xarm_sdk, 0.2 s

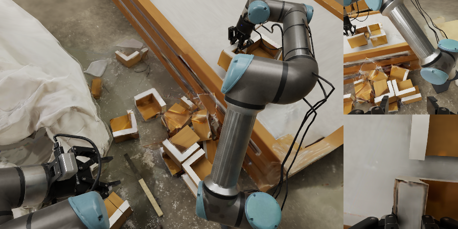R 571 -706 368, 4 21 -98, -100 -4 -4, 28. L 313 70 636, -12 -72 -68, -95 28 -13, 59. Camera 57 83 1257, 40 -32 -86, -62 -78 0
right.set_servo_cartesian([571.4, -705.6, 368.4, -177.4, 12.1, -87.1])
right.set_gripper_position(270)
left.set_servo_cartesian([313.0, 70.4, 635.6, -169.5, -46.1, -113.9])
left.set_gripper_position(577)

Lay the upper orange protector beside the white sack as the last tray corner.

right.set_servo_cartesian([568.9, -708.8, 368.8, -177.4, 12.0, -87.2])
right.set_gripper_position(0)
left.set_gripper_position(581)
